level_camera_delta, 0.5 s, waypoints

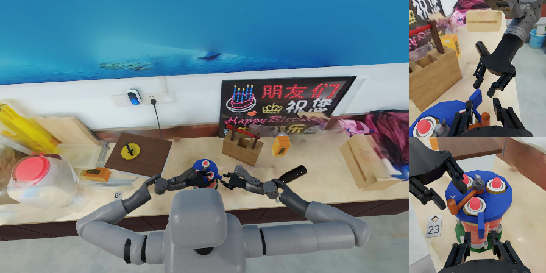R 82 1051 424, -80 43 41, 45 -1 90, 30. L 11 1013 412, 93 26 26, 26 3 -96, 33. Camera 1249, -2 83 55, 100 2 0

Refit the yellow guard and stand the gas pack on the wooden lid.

R503498497500500500499 L414454554517529555501
